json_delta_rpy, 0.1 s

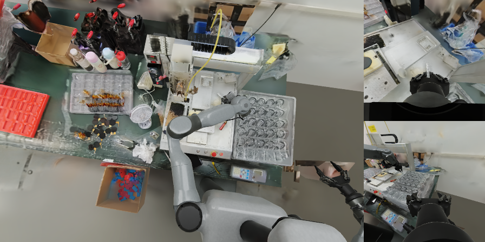R 288 -456 352, 75 32 -58, 37 -93 -3, 89. L 633 65 169, 42 20 -89, 74 -64 21, 14. Camera 222 274 1334, 18 3 -98, 15 -99 0

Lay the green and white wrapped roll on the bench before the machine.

{"left": {"position": {"x": -3.0, "y": -0.2, "z": 7.3}, "grip": 0.00}}
